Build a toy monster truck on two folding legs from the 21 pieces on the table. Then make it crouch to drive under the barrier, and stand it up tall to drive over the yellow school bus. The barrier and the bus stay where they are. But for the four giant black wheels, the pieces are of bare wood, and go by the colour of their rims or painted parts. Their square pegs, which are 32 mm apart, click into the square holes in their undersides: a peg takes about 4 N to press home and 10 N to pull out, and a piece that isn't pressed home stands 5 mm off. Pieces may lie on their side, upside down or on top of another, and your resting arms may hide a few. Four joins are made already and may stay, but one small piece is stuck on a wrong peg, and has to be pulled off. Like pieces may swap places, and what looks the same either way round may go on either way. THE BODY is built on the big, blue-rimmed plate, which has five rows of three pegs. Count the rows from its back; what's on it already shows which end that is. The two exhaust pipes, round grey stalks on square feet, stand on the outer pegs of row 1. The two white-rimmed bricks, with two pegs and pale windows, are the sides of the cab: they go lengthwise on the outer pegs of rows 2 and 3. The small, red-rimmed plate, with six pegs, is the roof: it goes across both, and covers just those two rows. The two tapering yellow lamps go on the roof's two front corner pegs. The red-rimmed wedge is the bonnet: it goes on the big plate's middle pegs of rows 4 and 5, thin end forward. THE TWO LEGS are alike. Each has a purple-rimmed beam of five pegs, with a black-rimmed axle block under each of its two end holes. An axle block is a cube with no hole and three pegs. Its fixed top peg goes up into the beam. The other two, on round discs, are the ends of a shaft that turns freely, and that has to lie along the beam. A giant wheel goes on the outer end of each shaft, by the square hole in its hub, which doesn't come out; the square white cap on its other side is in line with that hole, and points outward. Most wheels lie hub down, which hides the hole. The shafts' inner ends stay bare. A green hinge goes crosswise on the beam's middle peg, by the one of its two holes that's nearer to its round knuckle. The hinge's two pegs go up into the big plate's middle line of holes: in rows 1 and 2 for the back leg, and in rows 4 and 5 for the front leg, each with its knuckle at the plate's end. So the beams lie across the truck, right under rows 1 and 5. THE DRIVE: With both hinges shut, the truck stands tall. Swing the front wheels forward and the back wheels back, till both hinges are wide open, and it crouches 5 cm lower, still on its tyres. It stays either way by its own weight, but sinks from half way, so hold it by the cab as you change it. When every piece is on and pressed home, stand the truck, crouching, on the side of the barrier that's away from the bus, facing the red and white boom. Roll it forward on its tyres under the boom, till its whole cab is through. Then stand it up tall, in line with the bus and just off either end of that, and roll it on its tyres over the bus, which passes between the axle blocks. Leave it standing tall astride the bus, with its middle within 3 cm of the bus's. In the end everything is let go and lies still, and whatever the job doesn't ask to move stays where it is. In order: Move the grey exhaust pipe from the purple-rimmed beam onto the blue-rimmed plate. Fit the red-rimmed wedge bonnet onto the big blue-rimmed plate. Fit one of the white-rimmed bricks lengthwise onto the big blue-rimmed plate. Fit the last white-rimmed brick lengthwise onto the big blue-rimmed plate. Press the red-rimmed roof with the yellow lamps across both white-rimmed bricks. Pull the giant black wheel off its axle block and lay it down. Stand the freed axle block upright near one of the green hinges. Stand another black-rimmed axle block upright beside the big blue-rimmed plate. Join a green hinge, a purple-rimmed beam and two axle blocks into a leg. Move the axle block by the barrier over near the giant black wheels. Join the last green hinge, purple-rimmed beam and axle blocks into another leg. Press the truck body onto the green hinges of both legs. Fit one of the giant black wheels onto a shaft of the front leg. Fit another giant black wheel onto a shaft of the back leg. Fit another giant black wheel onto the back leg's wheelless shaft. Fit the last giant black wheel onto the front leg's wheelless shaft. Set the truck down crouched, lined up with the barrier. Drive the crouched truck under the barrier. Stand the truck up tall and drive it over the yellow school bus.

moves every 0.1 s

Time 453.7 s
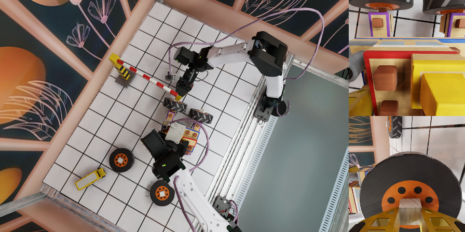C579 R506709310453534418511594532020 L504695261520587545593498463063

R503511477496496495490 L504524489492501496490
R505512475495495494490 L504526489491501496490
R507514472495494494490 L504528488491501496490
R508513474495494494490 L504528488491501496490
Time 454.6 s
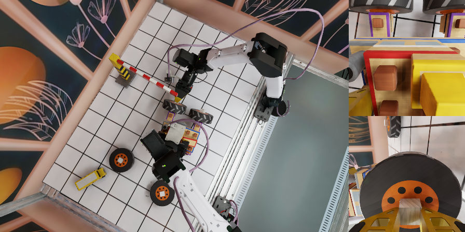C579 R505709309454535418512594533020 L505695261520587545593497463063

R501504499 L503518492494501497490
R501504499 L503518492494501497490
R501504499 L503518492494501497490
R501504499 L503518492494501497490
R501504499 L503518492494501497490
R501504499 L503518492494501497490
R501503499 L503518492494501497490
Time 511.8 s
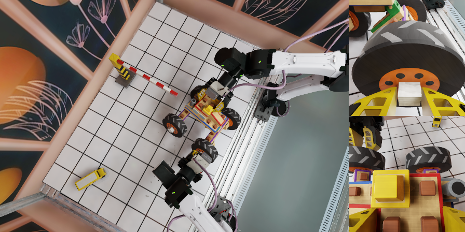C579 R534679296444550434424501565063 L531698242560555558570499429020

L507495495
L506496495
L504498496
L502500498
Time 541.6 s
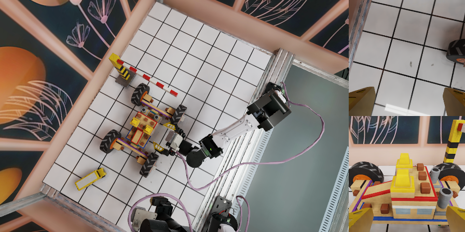C579 R489693266413511547547497588075 L480686203446582516529500596072

R525443528505500484500 L461471575504504510519
R519454552506502481500 L470477578504504509500
R514468565506502479500 L475480580505503509500
R513484575505502476500 L484484582506503509500
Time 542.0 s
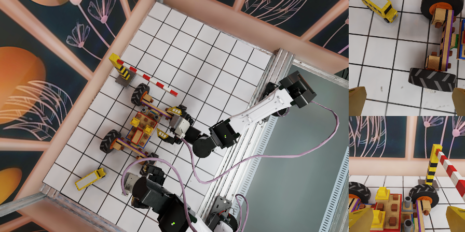C579 R493671281415517551550491586075 L473683230444580524540501592082

R516494576503501475500 L489487584506503509500
R522500574501500475500 L495491585507503508500
R527502572499499475500 L499494585507503508500
R534506570497499475500 L503498579507503507500
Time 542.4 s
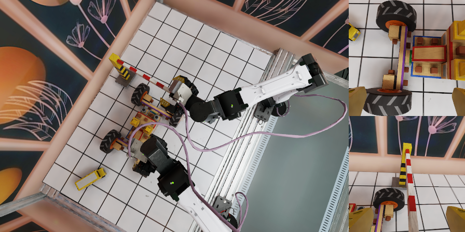C579 R497664304421528555553484583075 L474684254444577530548500588082

R540511569496499475500 L505501574507503507500
R547516565494499475500 L503505564507503506500
R552520562492499475500 L501507557507503505500
R559526555489499475500 L494511539504501503500
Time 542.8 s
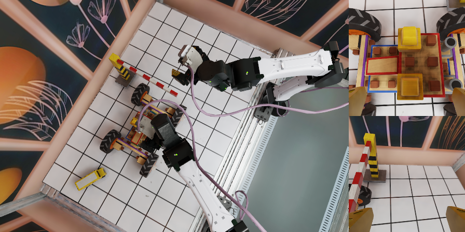C579 R509659332430543558555481581075 L479690275445575537555499583082

R565532550487499475500 L489513525502499502500
R572537541484499475500 L489506514502498502500
R577540534482499476500 L492499510503498502500
R581542522480499478500 L494493509504499503500
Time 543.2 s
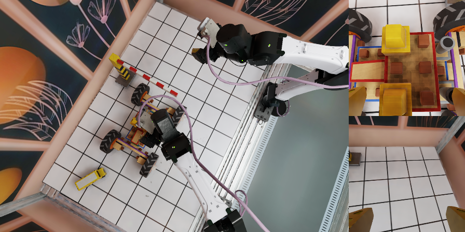C579 R529660351441558556558482579075 L478695279446576537556500583082

R583544513477500481500 L494492508504499503500
R584546502475500484500 L494492508503499503500
R582547494474501487500 L495493507503499502500
R571550487476502491500 L496494506502499502500
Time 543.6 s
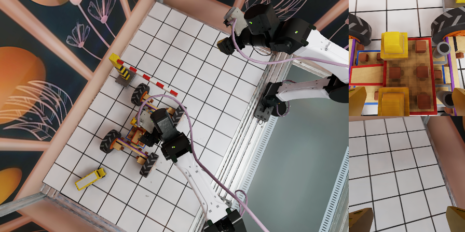C579 R551664359450569552563489577075 L478694280445574538556499583082

R560551483478502495500 L497497504
R543553482482501497500 L498500502
R531552485486501498500 L499502500
R521550484488500497500
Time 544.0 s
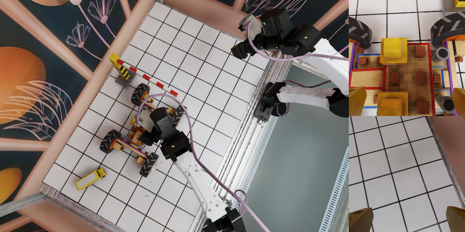C579 R568677358455577545569498573075 L477693281444573538555499584082

R516546486490500496500
R510532490493500497500
R505521492494500499500
R502513494495499500500
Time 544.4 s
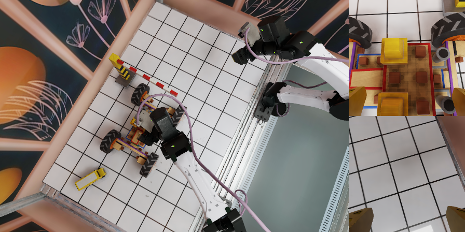C579 R571684356457580542569499572075 L477693280444573538555499584082

R502512494495499500500
R503513493495499499500
R503513493495499499500
R503511493495499499500
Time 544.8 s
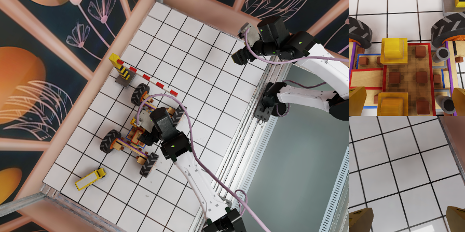C579 R571686356457580541569500573075 L477693280444573538555499584082

R503507495497500499500
R502504496
R502503497
R502502498
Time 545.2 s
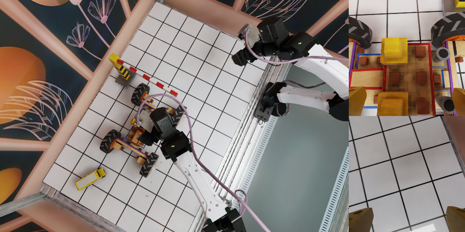C579 R571686356457581540569501573075 L477693280444573538555499584082

R502502498
R501502498
R501502498
R502502499
R501502499
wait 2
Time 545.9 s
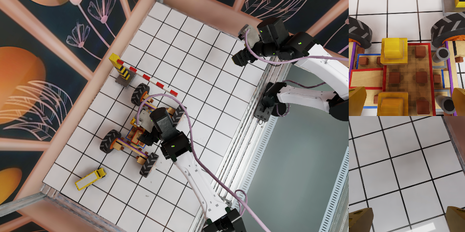C579 R572687355457581539569501573075 L477693280444573538555499584083

hold
L493505505501499502500
L486512509502498503500
L483518511502498503500
L482523510
L484520506500499501500
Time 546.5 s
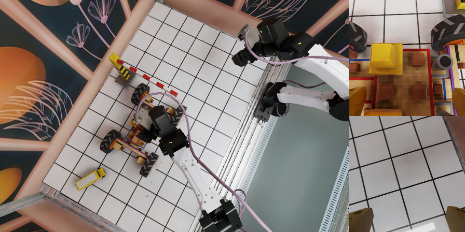C579 R571687355457581539569501573075 L474698284442572538554499584083

L485516503
L489510501
L492506501
L495504501
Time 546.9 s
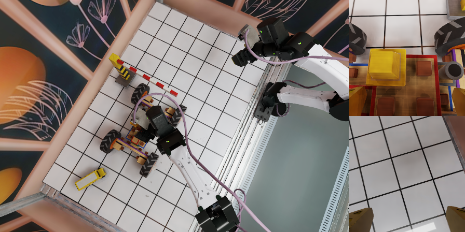C579 R571687355457581539569501573075 L471700284441571538553498585083

L496505500
L496505500
L496505500
L497505499
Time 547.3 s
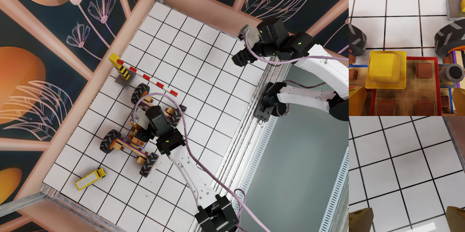C579 R571687355457581539569501573075 L471700284441571538553498585083

L498504499
L499502500
hold
L501502500
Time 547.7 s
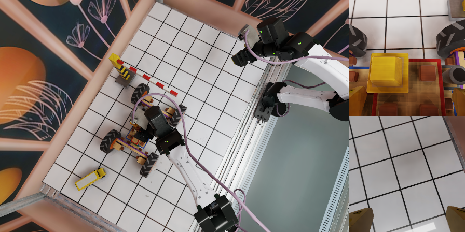C579 R571687355457581539569501573075 L470701284441571538553499585083

L501502500
hold
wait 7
L501501500499500499467
L501501499499500499467
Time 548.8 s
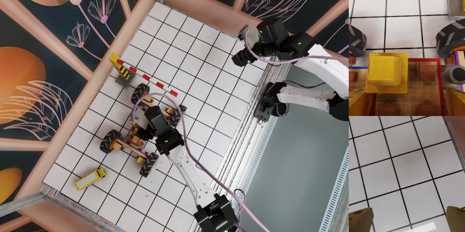C579 R571687355457581539569501573075 L470701284441571538553499585066

L501501499499500499482
L501500500500500499488
L501500500500500499488
L501500500500500499488
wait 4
L497486500502500502490
L493471501505500504490
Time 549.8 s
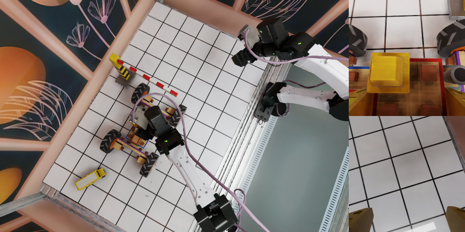C579 R571687355457581539569501573075 L470701284441572538553499585063

L489455495506499505490
L485438491507499506490
L485432485506499506490
L485428481505500506490
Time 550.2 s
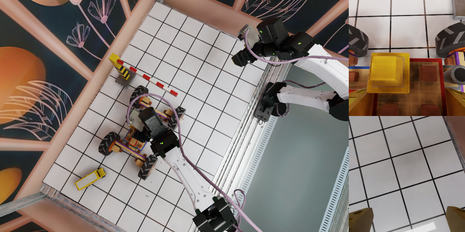C579 R571687355457581539569501573075 L467698281444575536553498585063

L490434481504500506490
L494439483504501506490
L500447489504501506490
L503451493505502506490
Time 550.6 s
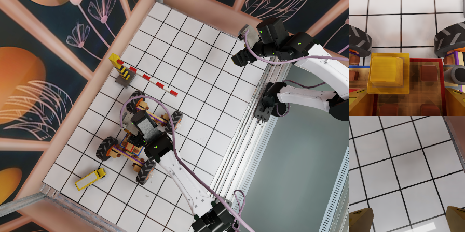C579 R571687355457581539569501573075 L465696276447578532552500586063

L503451496506502507490
L502451498507502508490
L502451498507502508490
L501450498507502508490
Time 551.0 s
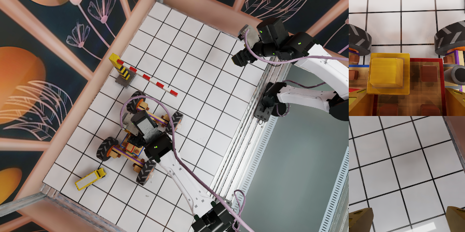C579 R571687355457581539569501573075 L465696276447579532552500585063

L501450499507502509490
L500449499507502509490
L500451499507501509490
L498454501508500509490
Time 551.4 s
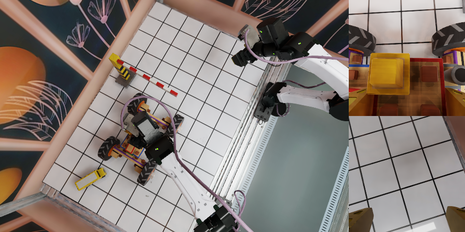C579 R571687355457581539569501573075 L466694275448579532554501584063

L496461503508500508490
L494469505508499507490
L493477507507499506490
L494485506505499505490
